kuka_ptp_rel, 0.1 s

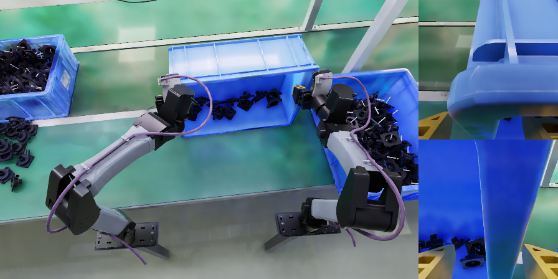R joints -10 74 42 16 -18 -5, 413 -335 243, 96 13 -26, 14 -99 0, 52. L joints -41 86 71 -21 -40 -25, 381 113 272, 89 7 -45, 7 -100 0, 53. Camera -151 18 938, 48 -1 -88, -6 -100 -2

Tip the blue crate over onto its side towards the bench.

R: PTP_REL {A1 0.02, A2 0.27, A3 1.92, A4 -2.73, A5 0.06, A6 -0.11}
R: GRIP(51.5)
L: PTP_REL {A1 0.12, A2 0.20, A3 0.15, A4 0.17, A5 0.11, A6 0.10}
L: GRIP(52.3)
